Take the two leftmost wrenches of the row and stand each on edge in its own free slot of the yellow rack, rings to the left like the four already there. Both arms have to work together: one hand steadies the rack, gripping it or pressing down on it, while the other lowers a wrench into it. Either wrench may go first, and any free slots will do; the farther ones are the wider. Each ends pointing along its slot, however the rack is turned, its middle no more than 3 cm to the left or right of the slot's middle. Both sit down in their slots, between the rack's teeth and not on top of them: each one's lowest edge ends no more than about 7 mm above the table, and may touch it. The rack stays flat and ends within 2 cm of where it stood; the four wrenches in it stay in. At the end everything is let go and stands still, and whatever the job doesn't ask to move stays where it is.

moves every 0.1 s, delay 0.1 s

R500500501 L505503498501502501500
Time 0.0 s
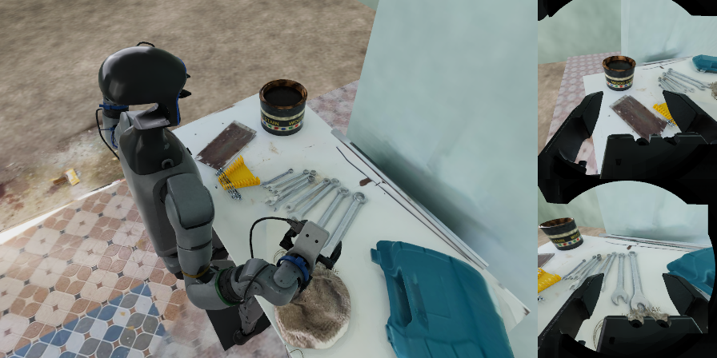C551 R533661340554528579581506442082e470668310 L449640446596524518519495402082e398661416

R499500502500499501500 L510505496501504502500
R499500503 L514507495502506503500
R499500503499498501500 L515507495502506503500
R499499504 L516507495503506503500e498498500
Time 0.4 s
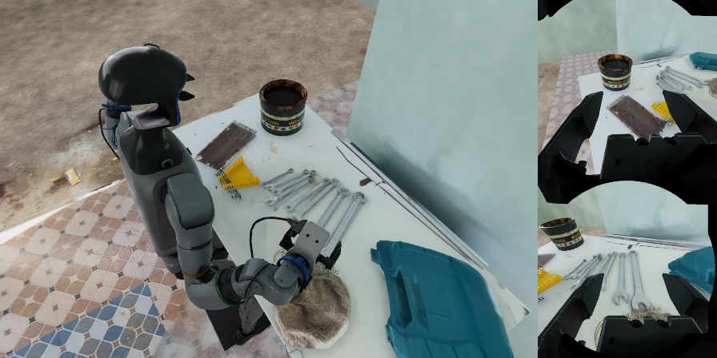C551 R533661341554529579581508442082e471668310 L452642444596525513514496401082e399661416

R498499504498498501500 L516507495503506503500e496497499
R498499504 L516506492502508502500
R499499503 L512503495502505501500
R499499503499499500495e499496495 L511504495502505502500
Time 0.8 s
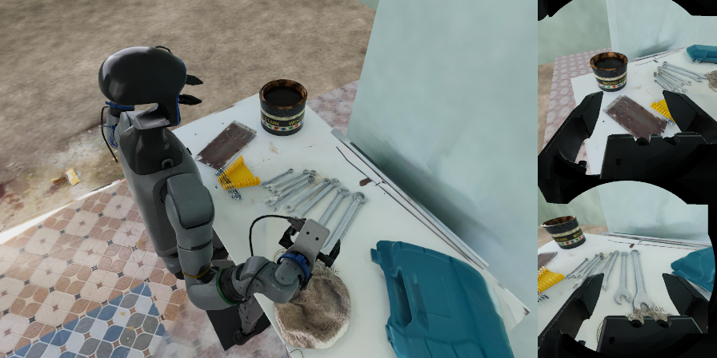C551 R532662342552530580582508444082e471667309 L457645443596528508508499400082e399661417

R499499503499498500495e500496494 L513505494502505503500
R497499504 L515506494502506503500
R498499504500498501500 L515506494503506503500e499496504
R499499503 L515507495503507503500e499495504
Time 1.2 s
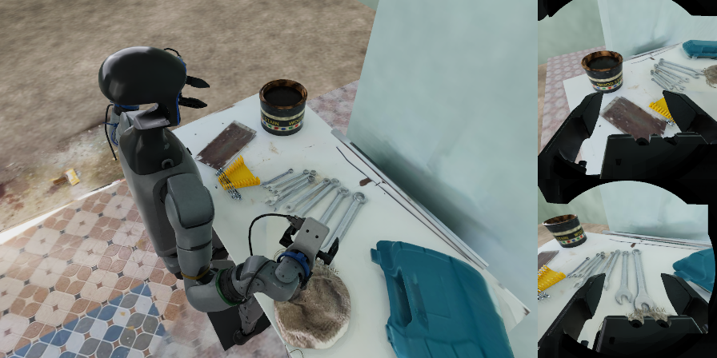C551 R532662343551532580583508445078e471667308 L461647441595531503503500400082e400661418

R498499504499498501500 L516506493502507502500
R498499504 L516505494502507501500
R499499503 L511504496502504501500
R499498503499498501500 L510504497503504502500
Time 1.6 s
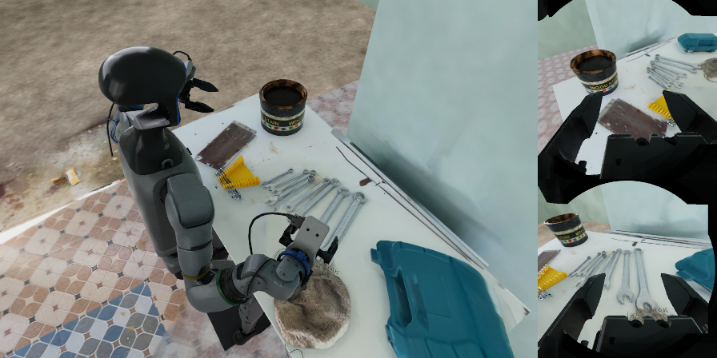C551 R532662344549533581583509445078e471666308 L467650439594534495494502400082e401660420

R498498503 L512505498503504502500
R498499504 L514505496503506502500
R498499504500498501500 L514506497503505502500
R498499504 L514506497503505503500
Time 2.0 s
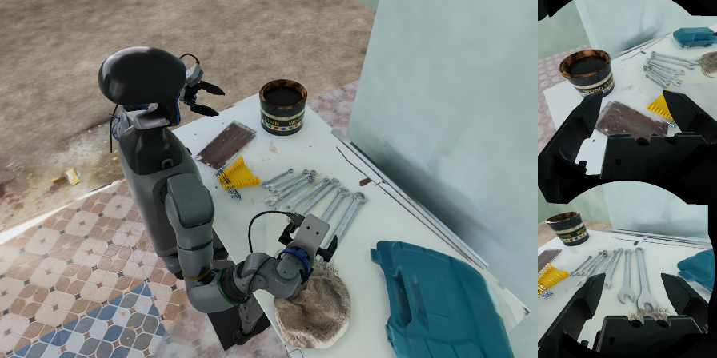C551 R531662344548534581584510446078e472666308 L471652437593536490488503401082e402659422

R498499504500498501500 L515506497503505503500e503492509
R498499504 L515506496503505502500e503492509
R499499504499498500500 L511503496502505501500
R499498503499498500493 L511503495501505501500
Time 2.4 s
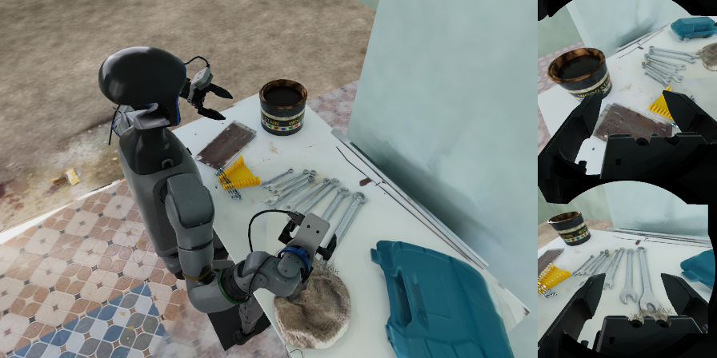C551 R531662345546535582584511448078e472666308 L476655436591540486482506402082e404658425

R498499503499498501493 L513503496502505501500
R498499503 L515504495502506501500
R498499504499498501500 L515505496503506502500
R498498504 L514505497504505502500
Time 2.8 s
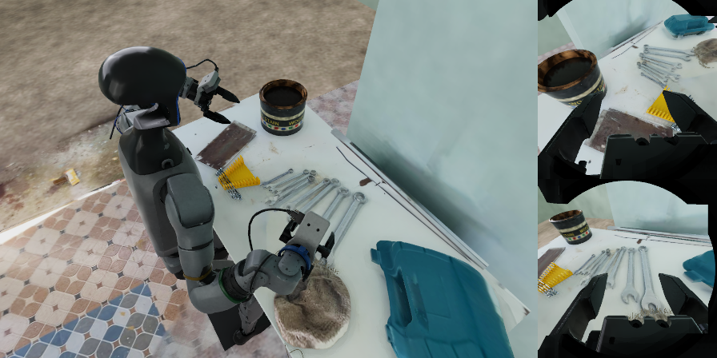C551 R530662346545536582585512449071e473665307 L480657434588542479475505403082e406657427

R498498504499498500500 L514505497504505502500
R498498504 L515505497503505502500
R499499503500498500500 L511503499503503501500
R499499504499498501500 L510503499503503501500
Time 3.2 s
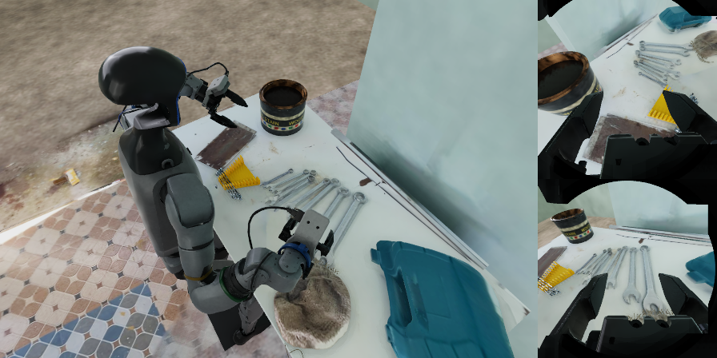C551 R530662347543537582586512450071e474665307 L485659432585545475468507405082e410655430

R499499504 L512503498503504501500
R499499504 L515503498504506501500
R498499504500498501500 L515505498504506501500
R498499504 L515505497504506502500
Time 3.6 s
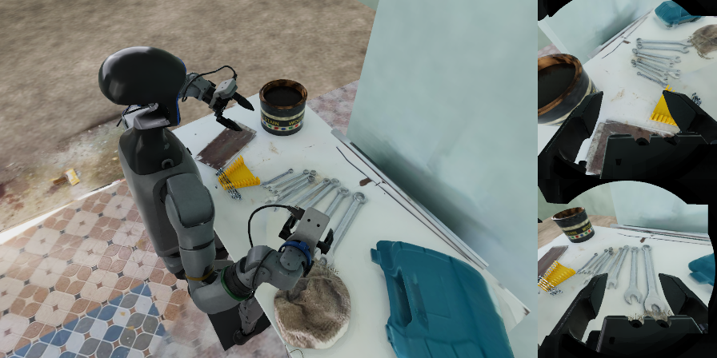C551 R530663348541538583586513451071e475665307 L490662430582548470462508408082e414654433

R498499503499498501500 L515504497504506502500
R498499503 L513504497504505502500
R498499504499497501494 L512505497504506501500
R498499505499497501494 L513504497505507501500
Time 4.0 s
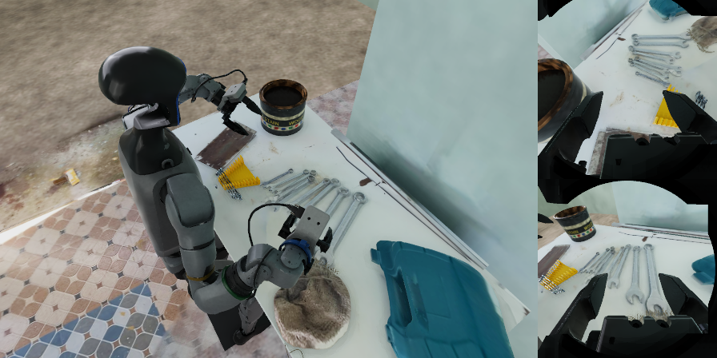C551 R529663349540540583587514452070e475664307 L494664429578552466455509411082e418653435

R498499505499497502500 L515503497506508501500
R498500505499498502500 L515504496507508501500
R498499505 L513503497506507501500
R497499506499497502500 L512503495509510501500
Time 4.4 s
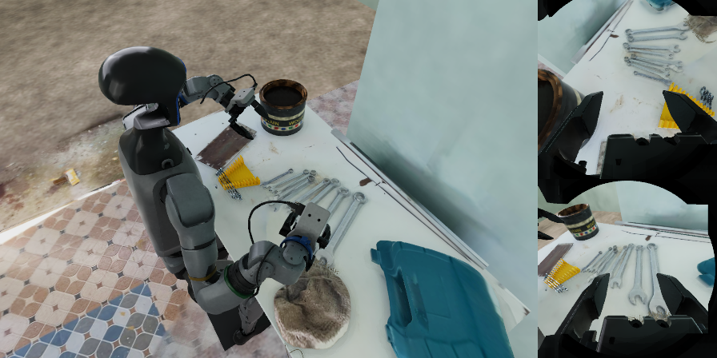C551 R529663351537541583588515454066e477664307 L498667427573556461447512416082e423652437

R496499508498496503500 L512503494512513500500
R496500507499496502500 L509502496510511499500
R496500507499496503494 L507501496512512499492
R496500509498496503494 L506499495514514499492
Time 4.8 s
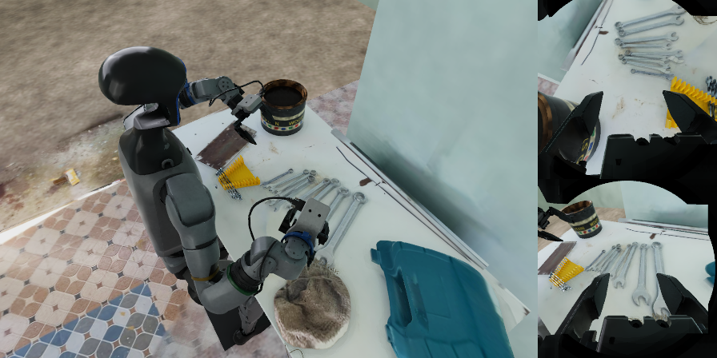C551 R528663353532544584589517457064e479663307 L501670424566562458435518426080e428650438

R495500510498495504494 L506499494517516499491
R494501510498495504500 L505501494518516499495
R494501510498495504495 L505500494518517499493
R495501511498495504500 L506500495518517498495
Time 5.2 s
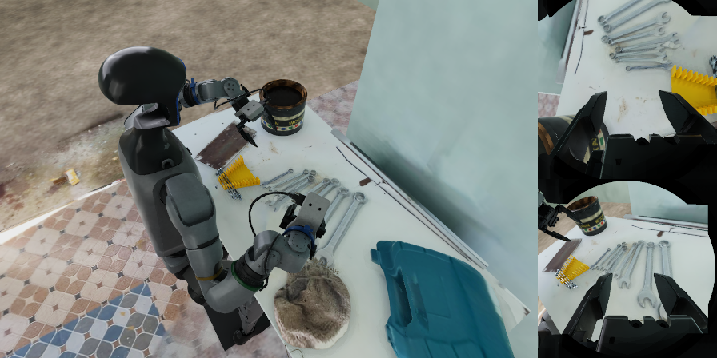C551 R526663356526547585590520462057e482662307 L502672422557571458422529444069e432648439

R495500510497495504495e510492497 L506500494518517498492
R495500510497496504500e510491497 L506500494518517498494
R494501510498496505495 L507499494517517499492
R495501511499496505500 L507499494517517499495
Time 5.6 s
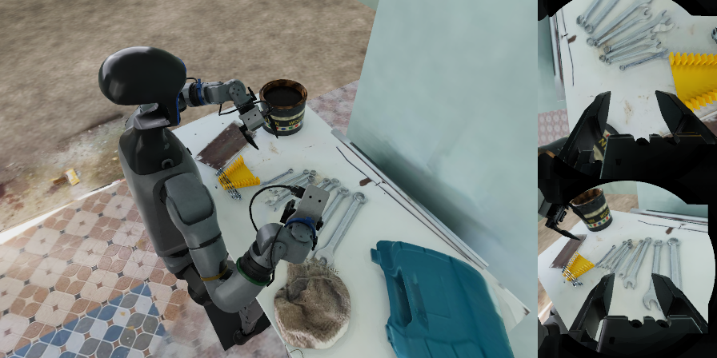C551 R524664360519551584591523466051e485660306 L503675419547580462413537468060e436647439

R496501510498495504495 L507499495517517499493
R496501509498495504500 L506500495518517498495
R495501509497496504500 L507499495518517498492
R496501509498496505500 L507499494518517498495
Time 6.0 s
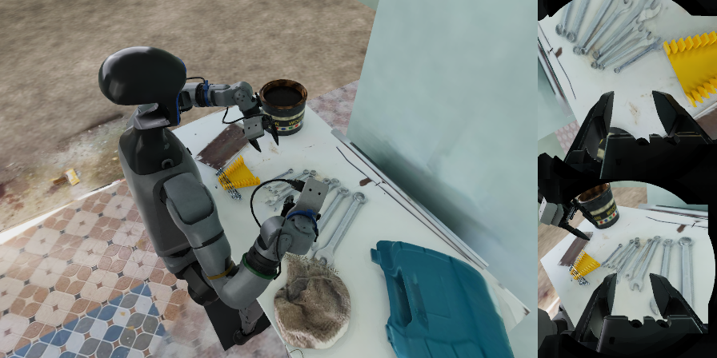C551 R522664364511553584592527471046e489659308 L503677417539587469408539494051e441645439

R496501509497496504494 L508498494517517498493
R496501508497496505494 L507498495517517498495
R496501509497496504494 L508498495518517498492
R496501509498496504500 L508498495518517498494e516487498
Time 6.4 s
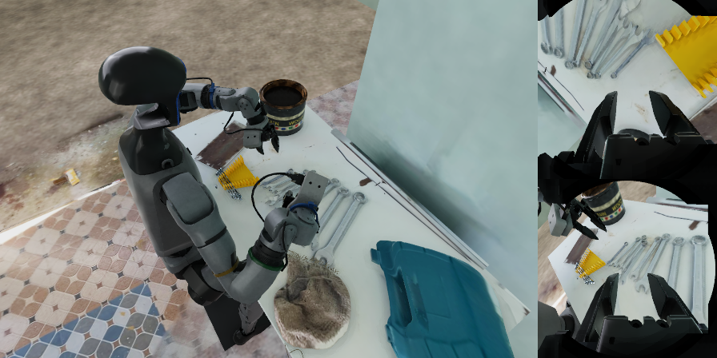C551 R520664367503556583592530476040e493657310 L504680414532592480409536521042e446644438

R496501509498496504495e509492502 L508498495517517498492e516485497
R496501509498496504500e510491501 L507499495517517499495
R495500510498495505495 L507500494517517499493
R496499511499495505500 L508499494517517499495
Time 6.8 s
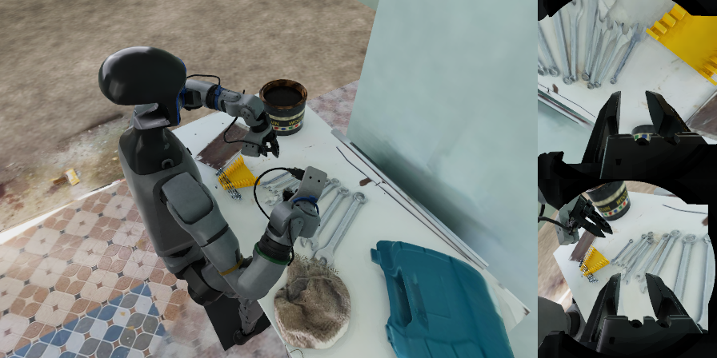C551 R519665370496558581592534480034e496655311 L505682412528596492416528546032e451640437

R496499509498496504500 L509499495517517498493
R496500508498496504500 L510498495516516498495
R498499506498498503500 L509496497512511497500e512487495
R499500505499498503494 L509496498510509497500e510486496
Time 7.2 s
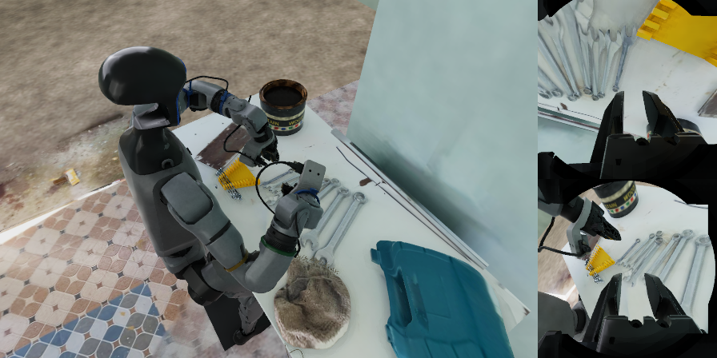C551 R517666374489560579591538484031e499654314 L506684410526596505427517566025e456639434

R499499504499498502494 L508498498509508498500
R499498505499498501500 L508499496508509499500
R500497505500498501500 L510497498508509497500
R500498503e503492496 L510495499506507497500
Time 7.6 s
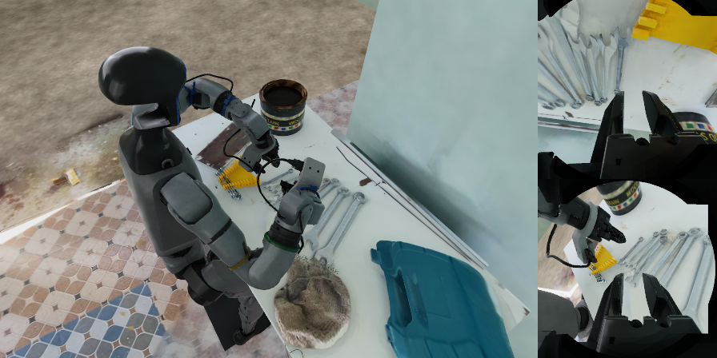C551 R516666376485561578590541486026e501653315 L507686409525596512434508575024e459637432

R502497501e502491494 L510495498505506496500
R500495502 L510494498505505496500
R501496502 L510494498505505496500e507489496
R502496501 L510494498505505497500e508488495
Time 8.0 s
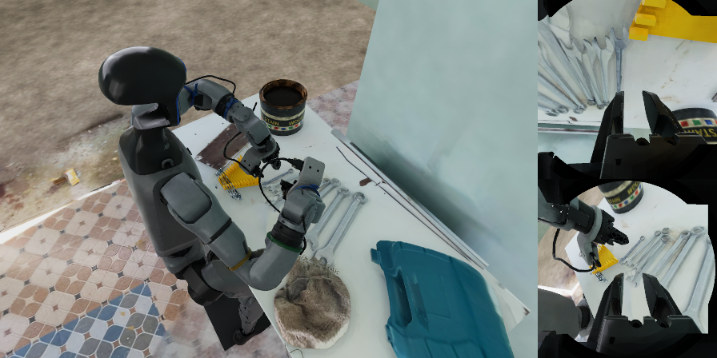C551 R516666376484561577590542486026e501651314 L507688409526595516439504579024e461637431

R502497500 L509496498504504497500
R502497500e500490492 L507498496503504498500
R502498500e500488490 L509496497503505497500
R499499501 L509494498503504497500
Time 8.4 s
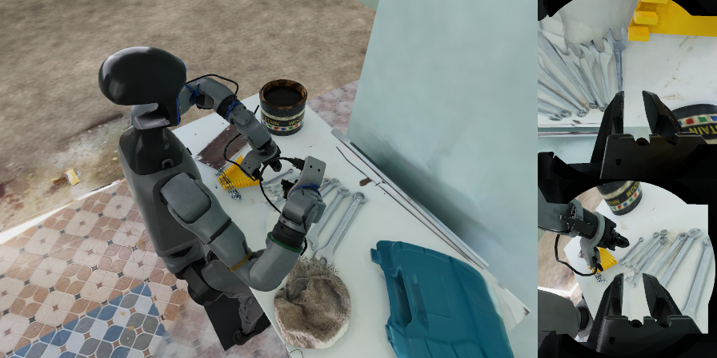C551 R516666376485561578590540486026e501650313 L508690409527595519443499582024e462635430

R498500502 L509493499502502496500
L510493499501501496500
Re500488491 L510494499500501496500
Re499486490 L509495499500501497500
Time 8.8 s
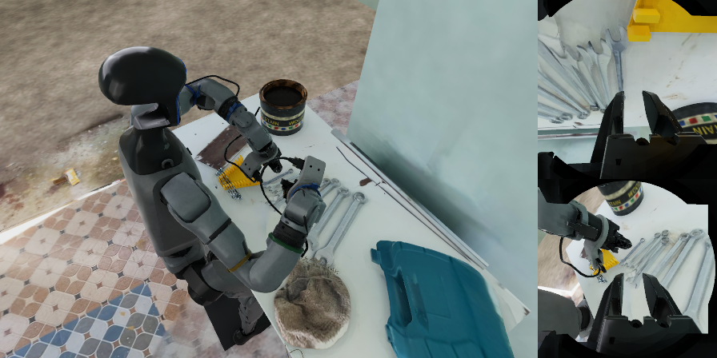C551 R516666376484561578590541486026e501648312 L509690409527594520445498583024e463636429

L508494499500501497500
L507493498500501497500
L507492498500501497500
L507492498500501497500
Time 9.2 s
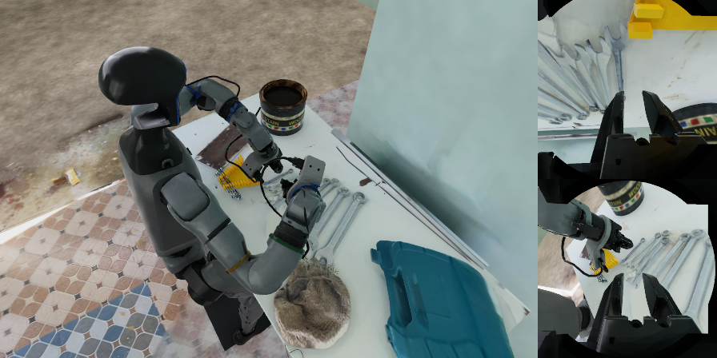C551 R516665376484560578590541487026e501646310 L509691409527594520445498584024e463636429

L507492498500501496500
L506492498500500497500
L505493499
L503496499
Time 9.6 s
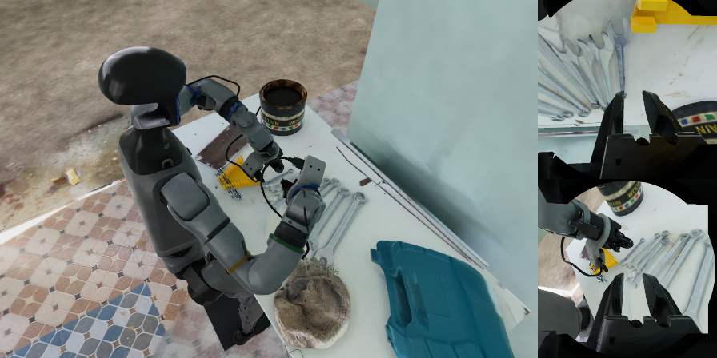C551 R516665376484560578590541486026e501645309 L510690409529594520445499584024e463636429

hold
hold
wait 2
L503501499
L506502499500501499500
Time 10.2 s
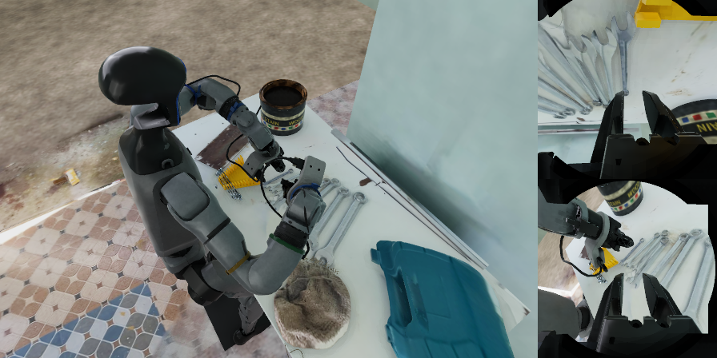C551 R516666376484561578590541486026e501645309 L511689409530593520445499584024e464635429

L506503499
L505504500
L504505500
L503506501
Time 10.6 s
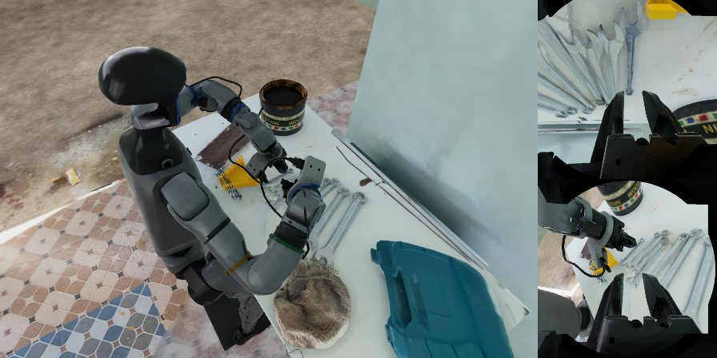C551 R516666376484561578590541486026e501645309 L513690408531593519446501584024e465636428

L501506502
L500507502
L499507501
L498508501
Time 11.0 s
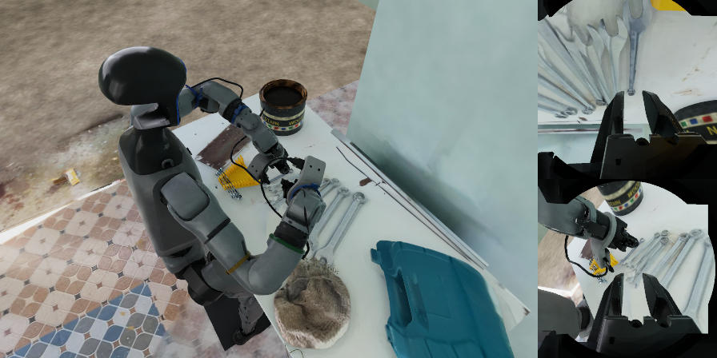C551 R516666376484561578590541486026e501645309 L514691408531593519446501584024e465636427

L498507502
L498507501
L499507501
L499508501
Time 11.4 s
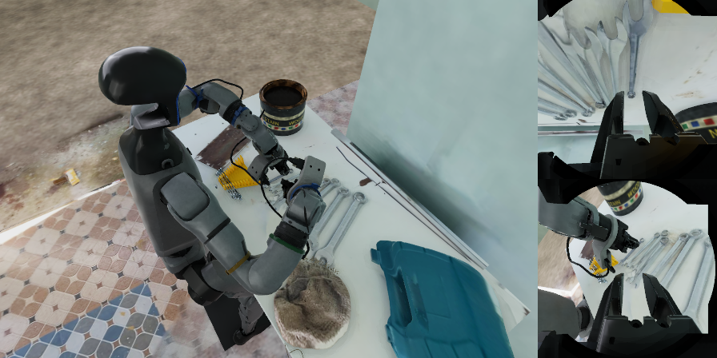C551 R516666376484561578590541486026e501645309 L514692408531593519446501584024e465637427

L499508502
L498507502
L498507501
L498507501
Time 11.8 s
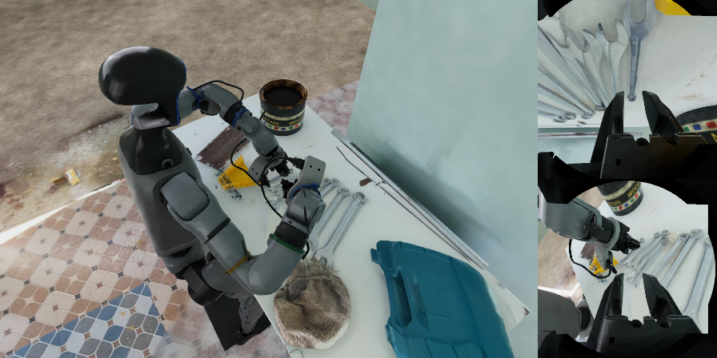C551 R516666376484561578590541486026e501645309 L514694408531593519446501584024e466638426

L498507502
L498505502
L498504501
L498504501
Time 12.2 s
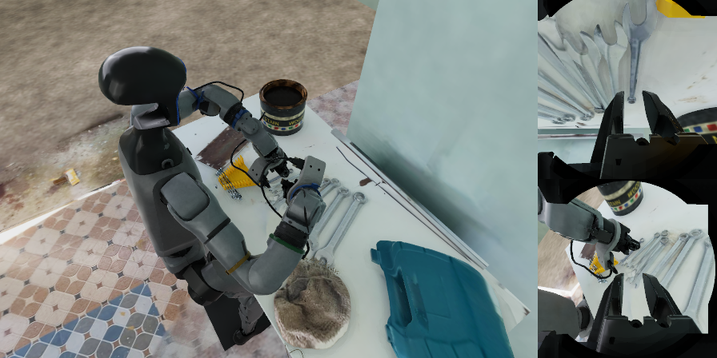C551 R516666376484561578590541486026e501645309 L514694408531593519446501584024e466638426

L498504501
L498504501
L499503501
hold
hold
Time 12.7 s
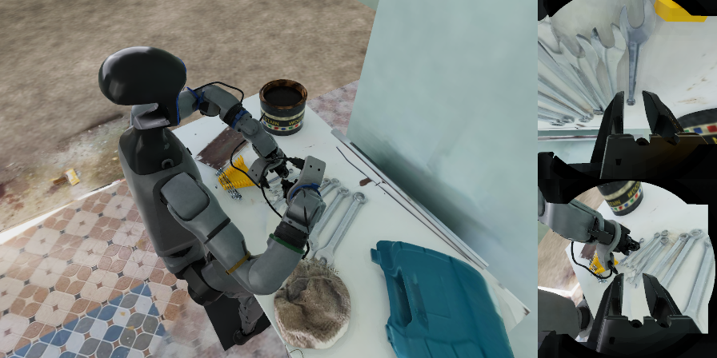C551 R516666376484561578590541486026e501645309 L514695408531593520446500584024e465638426

hold
hold
L499501500500501501476
L499500500500501501476
L499500498500501501489
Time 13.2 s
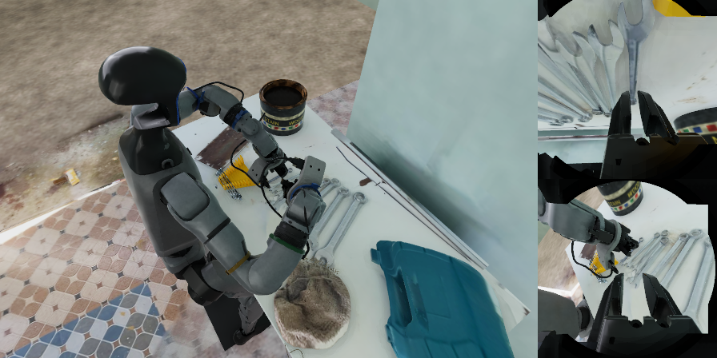C551 R516666376484561578590541486026e501645309 L514695408531593521446499584010e466638426

L499500498500500500493
L499500499500500500493
L500500499499500500493
hold
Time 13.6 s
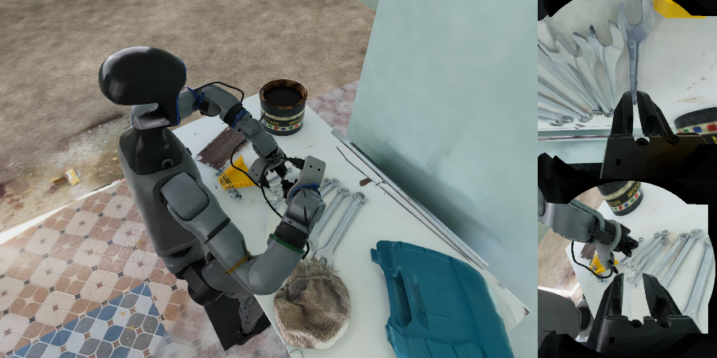C551 R516666376484561578590541486026e501645309 L514695408531593521446499584008e466638426

hold
hold
hold
R499501502 L501494500499499498493
R498501504 L502488501498498496493
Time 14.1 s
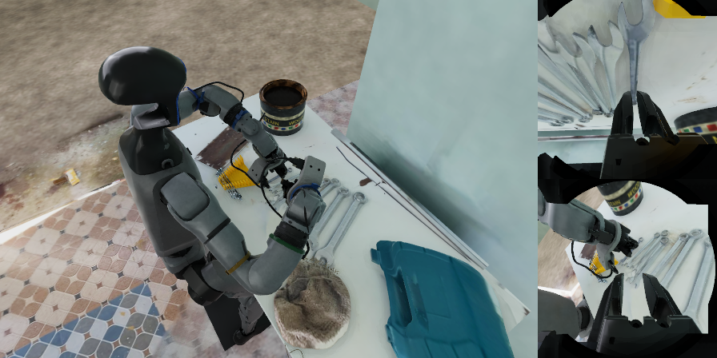C551 R516666376484561578590541486026e501645309 L514695408531593520446499584008e465638426

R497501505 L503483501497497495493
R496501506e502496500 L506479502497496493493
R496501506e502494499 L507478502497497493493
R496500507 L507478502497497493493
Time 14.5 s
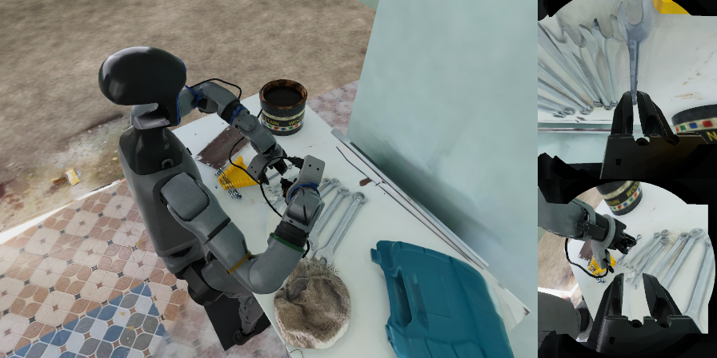C551 R516666377485561577590541485026e502646310 L514691409534592519445504583008e464637428

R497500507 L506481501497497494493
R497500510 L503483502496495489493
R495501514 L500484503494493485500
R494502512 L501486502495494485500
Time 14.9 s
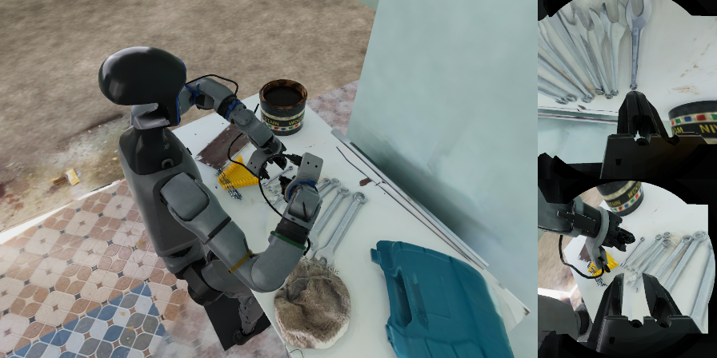C551 R515667380485561578590540486026e502645311 L514687410540590516442511580000e461636431

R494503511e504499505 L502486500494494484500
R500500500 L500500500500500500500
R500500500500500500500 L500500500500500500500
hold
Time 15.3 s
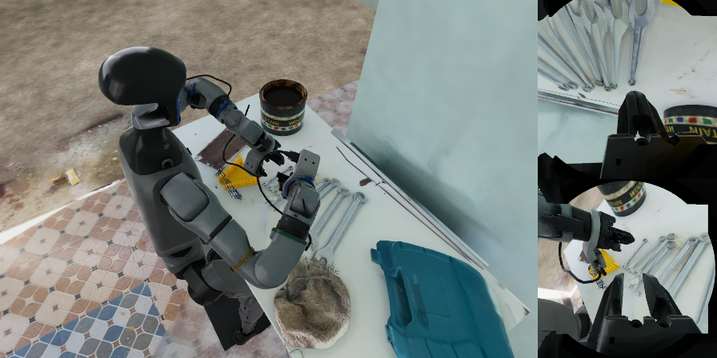C551 R514667382484561577590541486026e503645312 L513686410548586514440520578000e457638434

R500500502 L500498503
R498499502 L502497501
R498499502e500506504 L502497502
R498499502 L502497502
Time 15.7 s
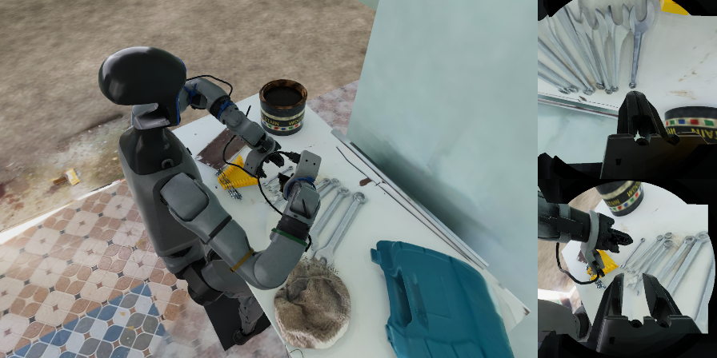C551 R514668382485562577590541485026e503645312 L513686409547587514440520578000e458638433

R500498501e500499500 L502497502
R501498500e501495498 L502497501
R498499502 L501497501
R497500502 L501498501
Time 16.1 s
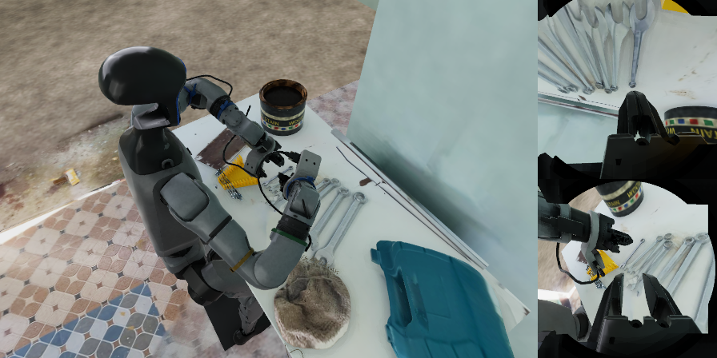C551 R515667382486562577590540485026e503645312 L513686410547587514440520577000e458638433

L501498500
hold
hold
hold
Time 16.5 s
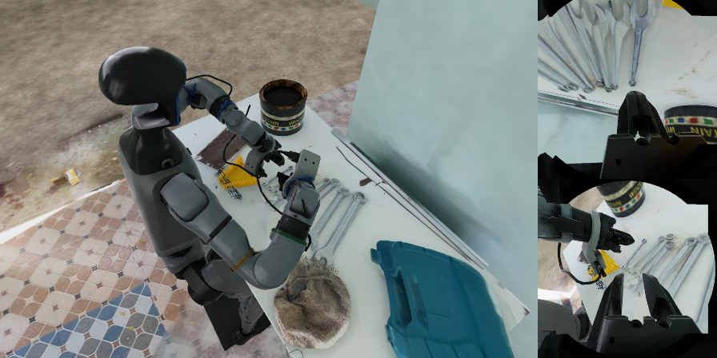C551 R514667382485561578590540485026e503645312 L513686410548587514440521577000e458638433

L501503500502501504514
L502505500504501508514
L501508501504501511511
L499509502504501511500
L498509502503501509510
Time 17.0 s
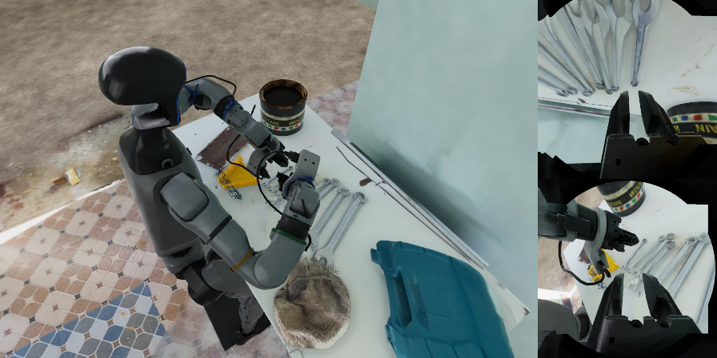C551 R514667382485561577590540486026e503645312 L515686409542589517440513579014e461637431

L498508501503501508510
L498508501502501508505
L498507501502500507500
L498507501502500507500
